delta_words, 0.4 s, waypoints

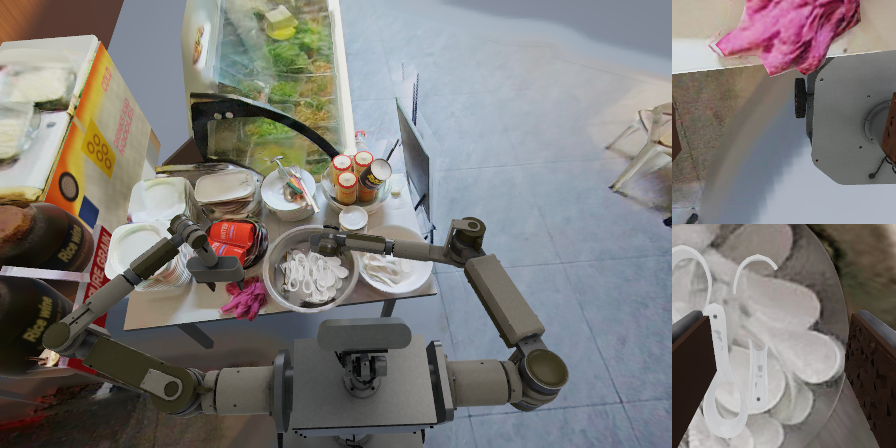R -32 1238 639, -1 98 21, 100 0 8, 51. L -376 1157 475, 0 100 -3, 100 0 2, 84. Camera 1385, -1 85 52, 100 2 0

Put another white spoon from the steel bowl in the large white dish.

R left 18 down 10 near 7 tipaway 0 close 1 L right 0 tipaway 0 close 1
